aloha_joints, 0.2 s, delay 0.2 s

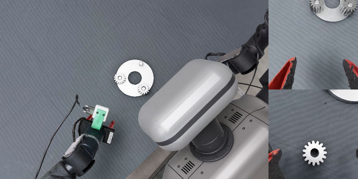R joints -18 114 -22 -80 -64 35, 166 -169 64, 27 49 -83, 88 -47 1, 96. L joints -14 124 -30 48 62 -34, 283 142 123, 25 -50 -83, -89 -45 0, 62. Camera 151 125 1207, 12 -12 -99, -69 -72 0
[-0.242, 2.163, -0.526, 0.830, 1.084, -0.585, 0.65, -0.309, 1.993, -0.379, -1.389, -1.119, 0.617, 0.99]

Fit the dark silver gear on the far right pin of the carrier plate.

[-0.241, 2.155, -0.528, 0.827, 1.077, -0.578, 0.66, -0.335, 2.029, -0.417, -1.403, -1.109, 0.600, 0.80]
